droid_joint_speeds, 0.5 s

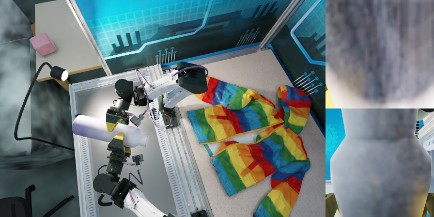R joints 133 120 79 40 73 89, -233 161 216, 48 88 -1, 1 -2 -100, 93. L joints 170 62 20 42 -74 -89, -268 204 216, -49 -87 0, 0 0 100, 84. Camera -119 -15 922, 10 35 -93, 96 -27 0

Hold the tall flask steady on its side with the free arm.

[-0.02, 0.01, 0.01, 0.00, -0.01, 0.00, 0.00, 0.00, 0.00, 0.00, 0.00, 0.00, 0.00, 0.54]
